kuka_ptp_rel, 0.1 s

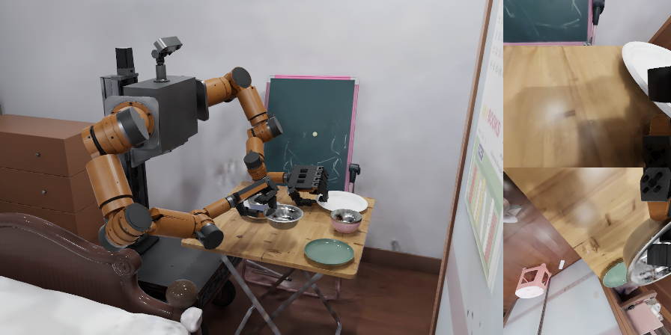R joints 117 -59 32 75 -124 -40 -46, 481 -200 107, 51 6 -86, -82 -26 -51, 3, tips -99 -84 138, -82 -92 134, -52 -97 124, -37 -91 43, -19 -109 35. L joints -126 -94 -35 51 80 -63 100, 606 164 21, 33 31 -89, 82 36 44, 0, tips -99 85 137, -90 98 125, -44 75 95, -36 90 44, -18 109 36. Camera 938 -1678 862, -32 88 -34, 94 34 0

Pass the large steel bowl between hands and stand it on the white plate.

R: GRIP(2.1)
L: PTP_REL {A1 -0.03, A2 -0.08, A3 -0.04, A4 -0.19, A5 0.06, A6 0.00, A7 -0.13}
L: GRIP(26.3)
L: SET_thumb({thumb_x 0.5, thumb_y -2.2, thumb_z 2.5})
L: SET_index({index_x 2.9, index_y -0.3, index_z 8.4})
L: SET_middle({middle_x -6.5, middle_y 11.5, middle_z 7.6})
